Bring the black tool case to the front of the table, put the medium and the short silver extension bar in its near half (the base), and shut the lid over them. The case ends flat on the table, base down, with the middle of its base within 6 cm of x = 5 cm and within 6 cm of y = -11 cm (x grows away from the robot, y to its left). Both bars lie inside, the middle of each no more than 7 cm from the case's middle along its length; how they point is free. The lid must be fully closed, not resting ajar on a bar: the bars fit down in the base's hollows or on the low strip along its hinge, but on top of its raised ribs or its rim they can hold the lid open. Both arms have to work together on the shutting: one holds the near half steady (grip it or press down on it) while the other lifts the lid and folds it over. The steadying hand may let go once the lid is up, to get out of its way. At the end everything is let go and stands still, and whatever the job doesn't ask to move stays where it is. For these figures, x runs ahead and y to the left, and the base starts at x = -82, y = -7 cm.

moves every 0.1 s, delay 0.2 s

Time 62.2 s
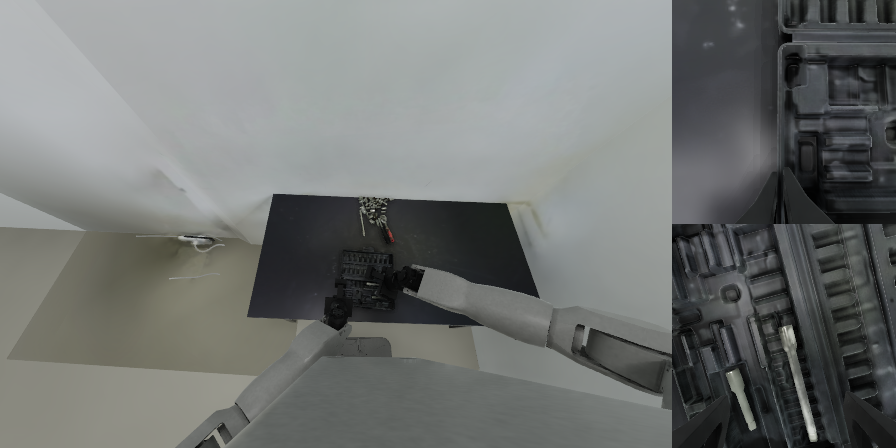C562 R538728303468593515540499592069e632621240 L501739292503585553600502491004e435644190 E500563

R494499516500518501500 L504498501
R493500514499518501500 L504498501
R493500513499518501500 L504498501
R492499514500518501500e482513494 L504498501
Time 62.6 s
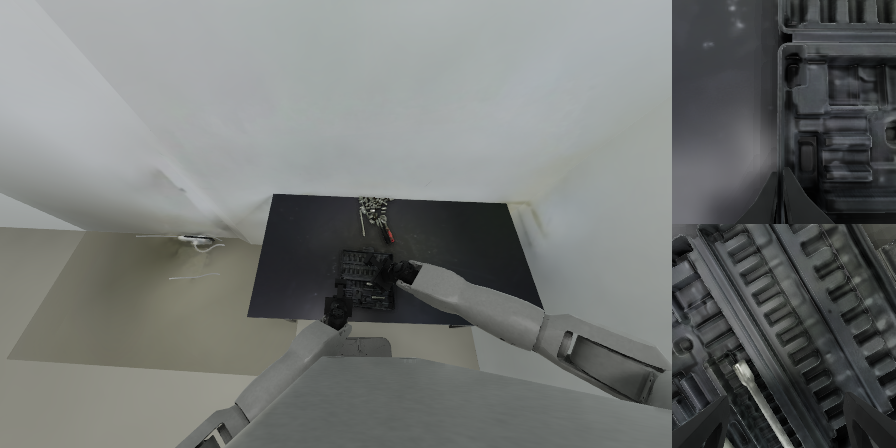C562 R537726313472593525563498578069e626627236 L501739292503585553600502491004e435644190 E500563

R492499515500518501500e482512496 L504498501
R492498517500518501500 L504498501
R493495521500518501500 L504497501
R490498515499518502500 L504498501
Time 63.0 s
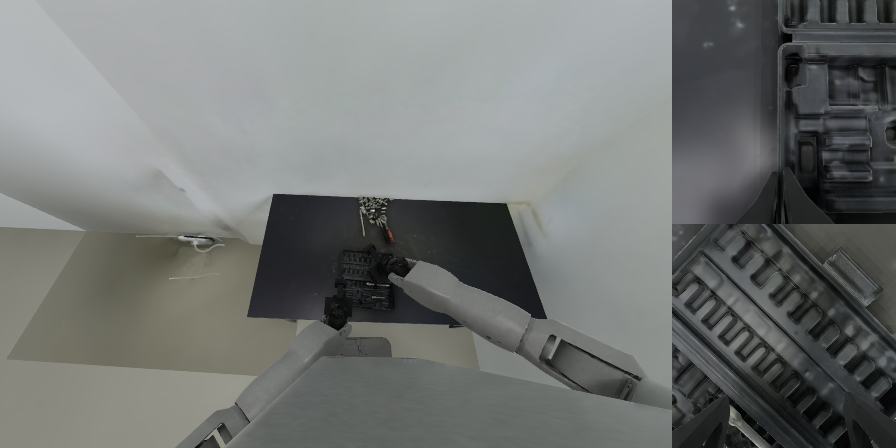C562 R536725322480592533581497558069e619632233 L501739292503585553600502491004e435644190 E500563

R490500514499518502500 L504498502
R489500513500518502500e475510501 L504497502
R490499515500518502500e476508505 L504498501
R492496519500516501500 L504498501
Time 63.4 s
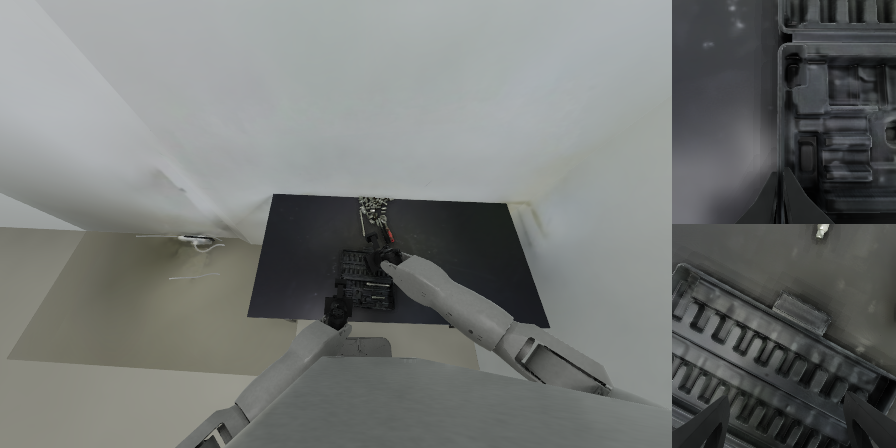C562 R535724329487592537593498537069e609638231 L501739292503585553600502491004e435644190 E500563

R497495518501511500500 L504498501
R492499511501510501500 L504498501
R494504507500511501500 L504498501
R497506507500512501500e481504501 L504498501
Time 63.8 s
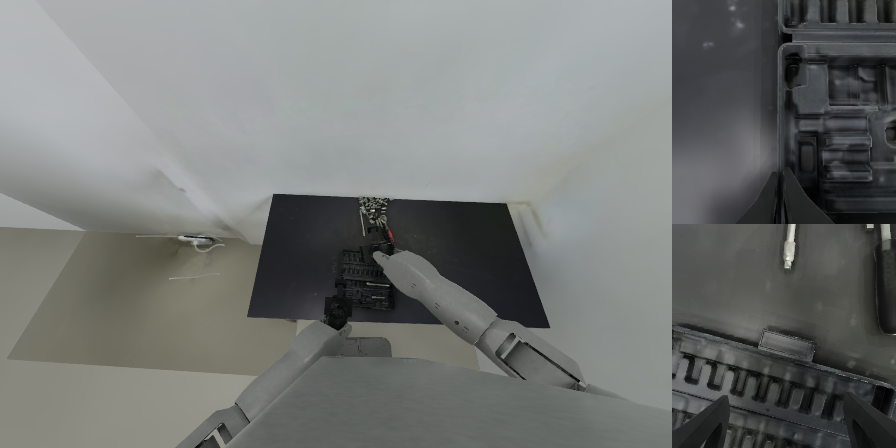C562 R533723337494592540599499517069e600641233 L501739292503585553600502491004e435644190 E500563

R495505505500509501500 L503498501
R498505504500507501500 L504497502
R498505504500507501500 L504497502
R500505505500508500500 L504498502
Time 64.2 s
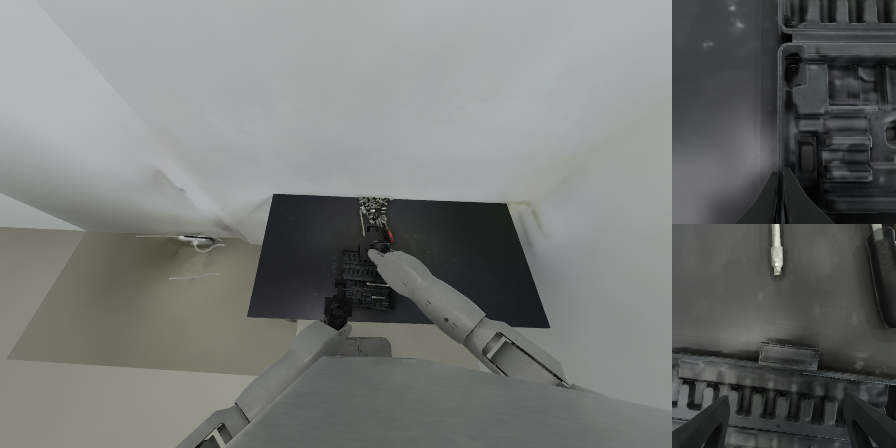C562 R533726339499592540600500503069e594643233 L501739292503585553600502491004e435644190 E500563

R499506503500508500500 L504498501
R496504501500505501500 L504497501
R497502499e490502495 L504498501
Re493501495 L504498501
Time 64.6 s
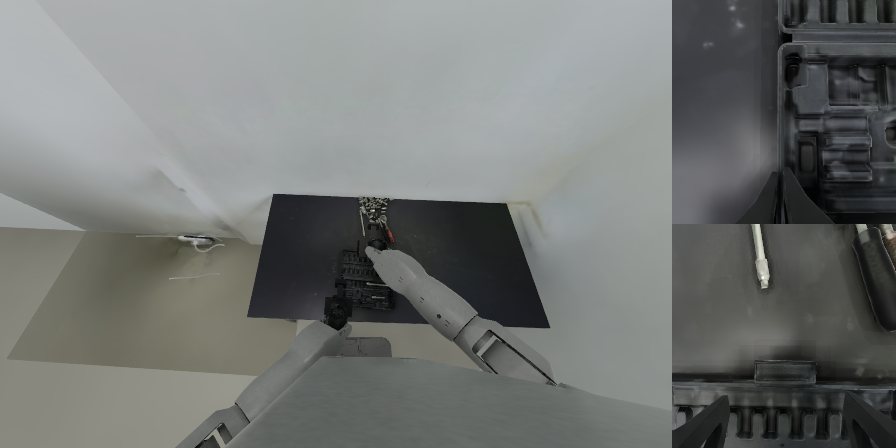C562 R533727341503591541600500493069e590644233 L501739292503585553600502491004e435644190 E500563

R500501497 L504497502
R498502496 L504498501
R498501498 L504498501
L504498501
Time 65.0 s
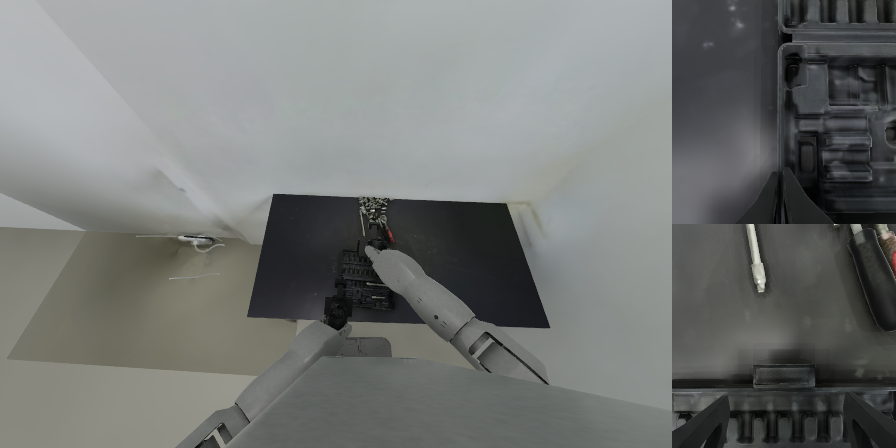C562 R533727342504591541600500492069e588644232 L501739292503585553600502491004e435644190 E500563

L503498501
L504498501
L504498501
L504497502
L504497502
R501508511 L504498501500501499506
R503518523 L504498501
R504513524 L504498501
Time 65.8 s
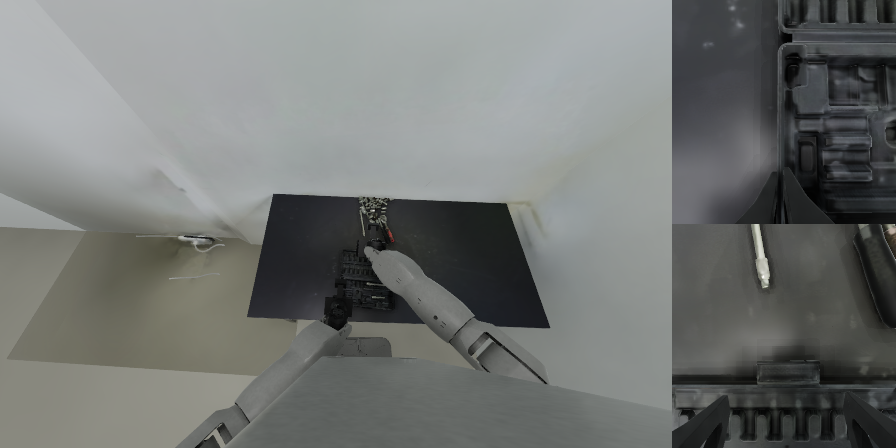C562 R533730341502592540600501492069e587644233 L501739292503585553600502491004e435644190 E500563

R501507519 L504498501
R499510512 L503498501
R500514501 L504498500
R500512496e491501497 L503498500
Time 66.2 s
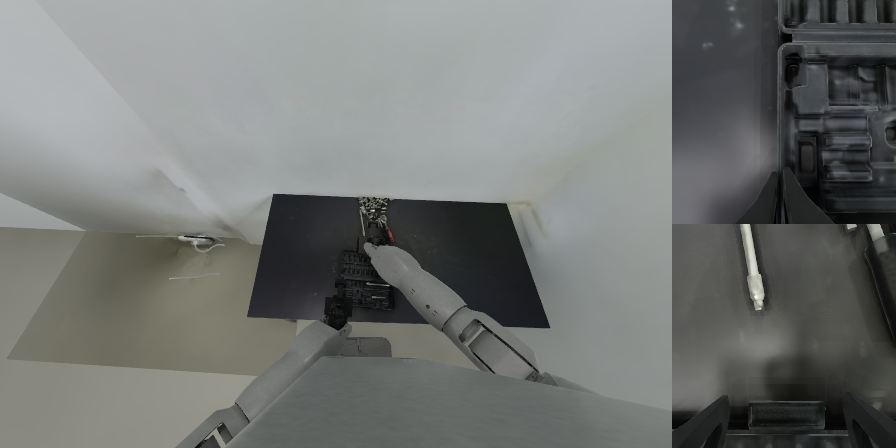C562 R534736348503591541600501492069e583644238 L501739292503585553600502491004e435644190 E500563

R500506495e494502494 L503498500
R498503492 L503498501
R498500495499500500495 L502498501
R500499498499500500495 L501498500
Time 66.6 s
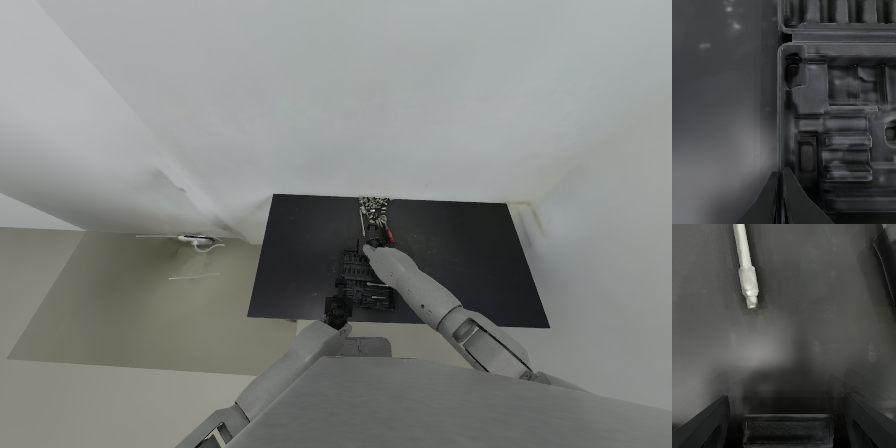C562 R534740346504591541600500492069e581644238 L501739292504585553600501490004e435644191 E500563

R500499498500500500492 L501498500
R500499499500500500492
R500499499500500500492 L500498501
R500499499500500500492 L500498501
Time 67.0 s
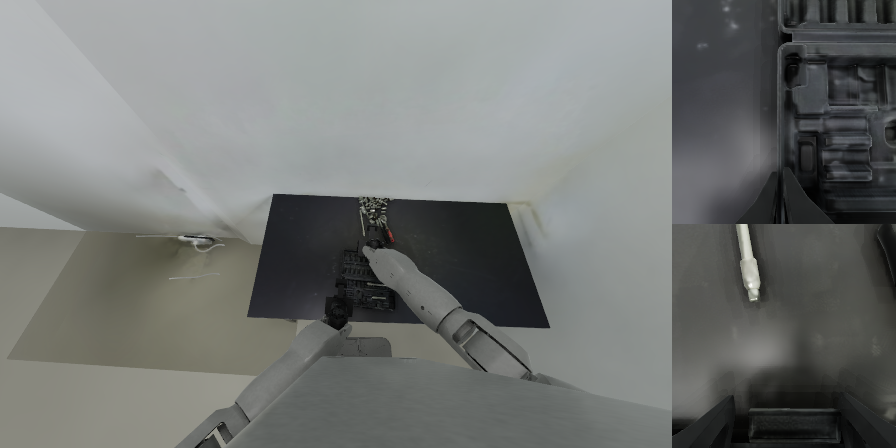C562 R534739346504591541600500491058e581644238 L502739292504585553600501490004e435644191 E500563

R499499499500499500492
R498499499500499500492
R498499499500499500492
R498499499500499500495
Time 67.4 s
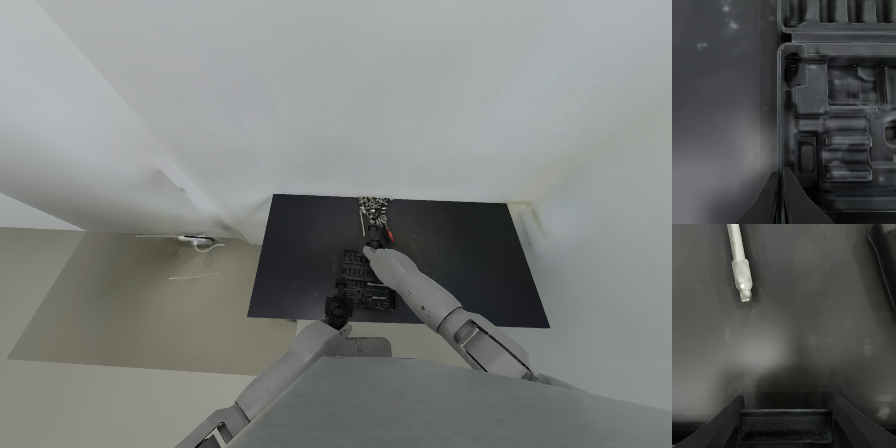C562 R535739346504591541600499491050e581644238 L502739292504585553600501490004e435644191 E500563

R498499499500500500495
R498492499500500500506
R498485499
R498473496502500500500
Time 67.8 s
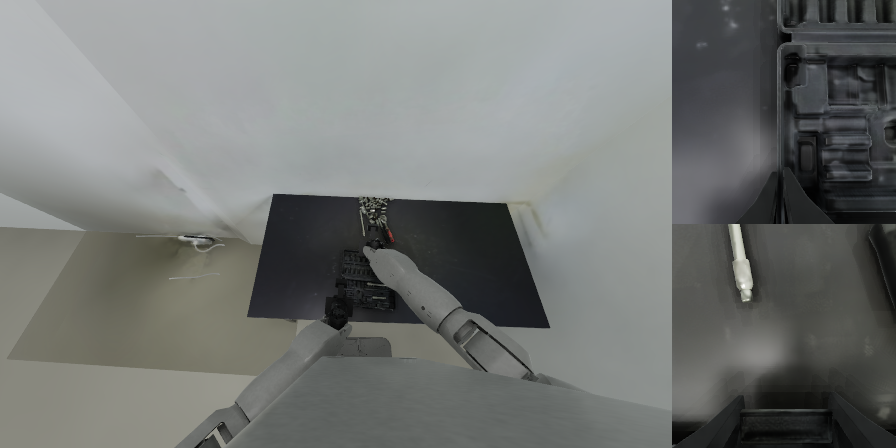C562 R535739346505591541600499491050e582644237 L502739292504585553600501490004e435644191 E500563

R498465493503500501500
R498471493
R499473489502500501500e504503477
R498470485503500500500e503504472
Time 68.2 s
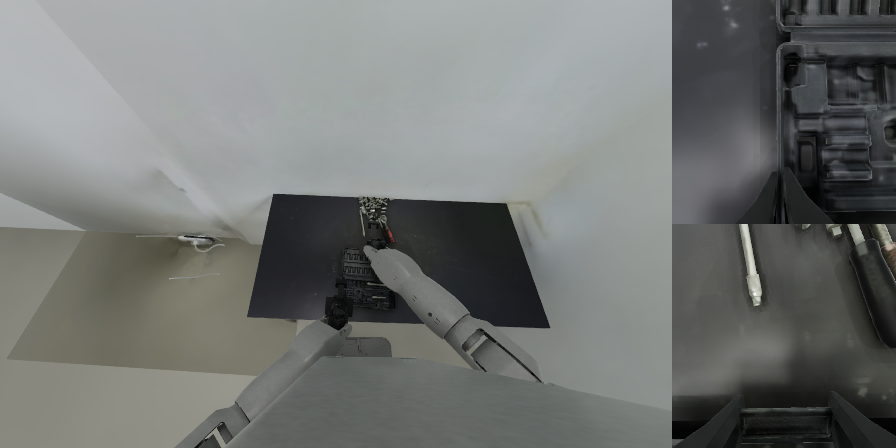C562 R534729345505590544600499491050e585645232 L502739292504585553600501490004e435644191 E500563

R497468481503500500500
R497471477503500500500 Le504499496
R498473474503500501500 Le504499496
R498475473503500500500e500502464
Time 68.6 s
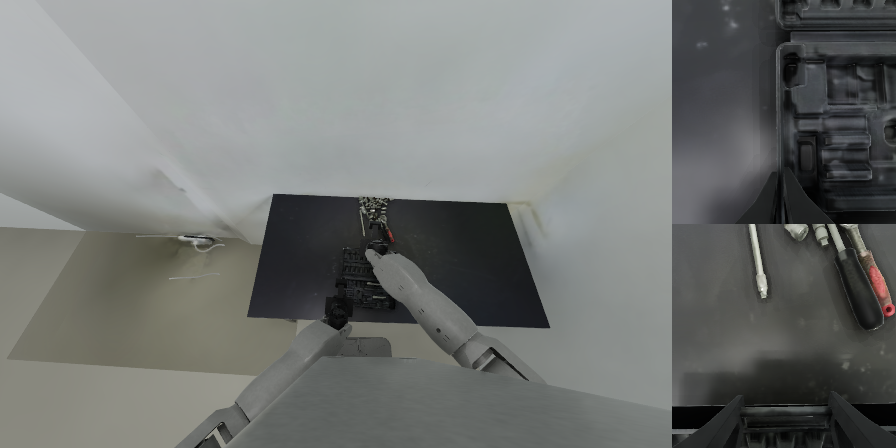C562 R533716338505588547600499492050e587646221 L502739292504585553600501490004e435644191 E500563

R499480470e494502461
R496483465
R495484465
R496489464
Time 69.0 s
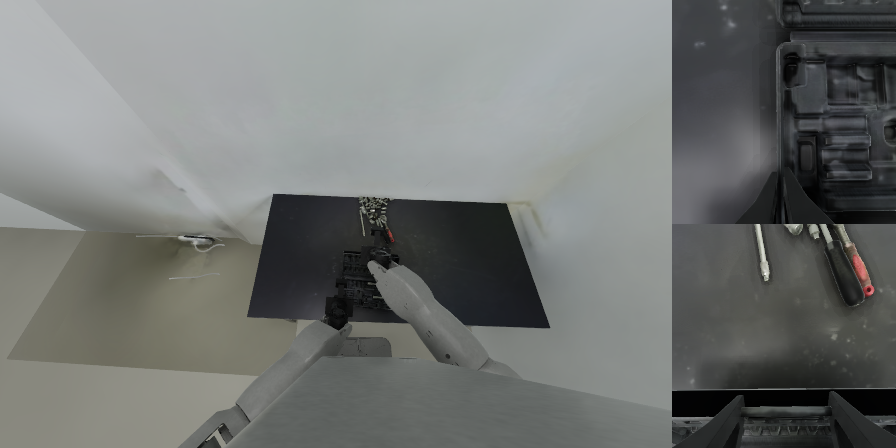C562 R533709329505586550600499492050e588647210 L502739292505585553600500490004e436644190 E500563

R496493462e492497457
R497496467e486497459
R495500464
R494502462
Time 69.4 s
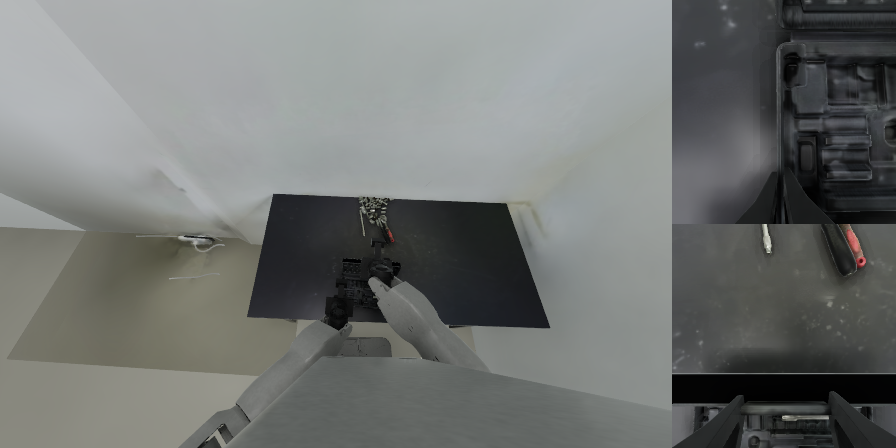C562 R532704316505586551600499492050e588646198 L502739291505585553600501490004e436644190 E500563

R495503475499500502521e495495475
R496503487499499501521e493497485
R499499499500501501513
R505496506
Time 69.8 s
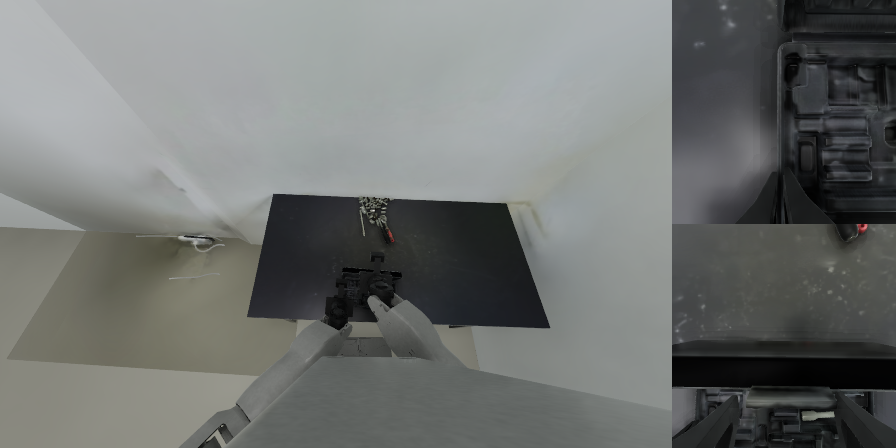C562 R530706304504587549600500493063e586645186 L502739292505585553600501490004e436644190 E500563

R508496507502502498500
R507498506
R505498504
R504498503e501499501 L500499500500500500514e495499504
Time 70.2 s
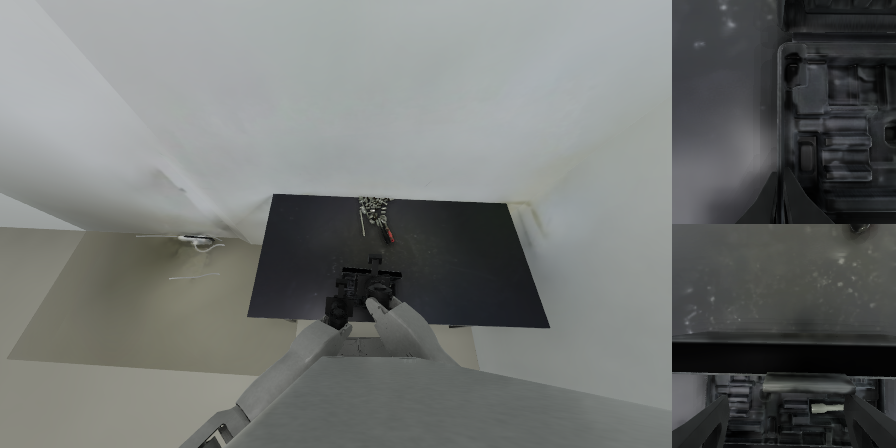C562 R528705303502587549600501493069e584645185 L502739292505585553600501490004e436644190 E500563

R504489513497501500500 L500497500500500500513
R505480524493501500500 L500495500500500500509
R501481523496501501500 L497496501
R494489527498500503500e474505516 L498494500500503497500
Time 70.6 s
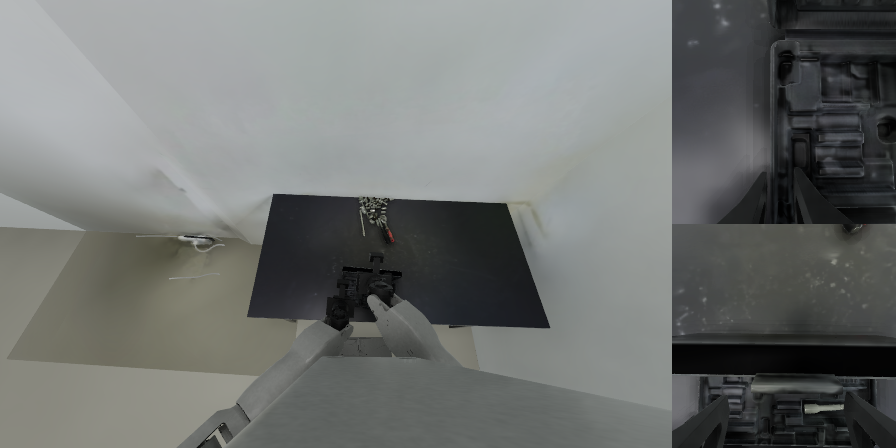C562 R533704307505590544600498492069e582645188 L503738291505585553599500490016e435644190 E500563

R497504526494499502500e474505521 L498492500499506493500
R503509530493500501500 L495492500499507493500
R501514529496500502500 L483490501499508493500
R506523522497500501500 L475486502498510492500
